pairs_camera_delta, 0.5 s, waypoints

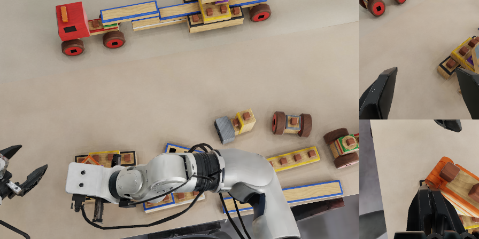R -175 133 809, -69 20 70, 5 -95 32, 0. L -285 75 827, 49 -51 70, 82 55 -18, 62. Camera 929, 0 -32 -95

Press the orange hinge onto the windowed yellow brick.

R: position x=-14 y=-12 z=+0 rotation rx=-0.1 ry=+1.3 rz=+4.9 | L: position x=+0 y=+0 z=+0 grip=+1
